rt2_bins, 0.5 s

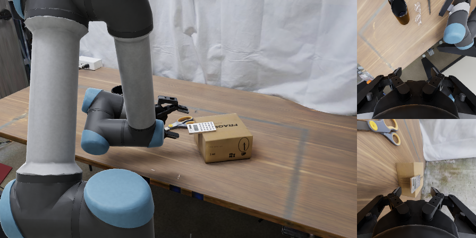R 455 -175 112, 49 -80 -34, 17 -29 94, 85. L 333 250 319, 1 0 -100, -65 -76 -1, 85. Camera -365 -526 620, 80 35 -48, 40 -91 0

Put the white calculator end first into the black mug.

0 140 108 128 128 129 128 0 128 128 128 128 128 128 0
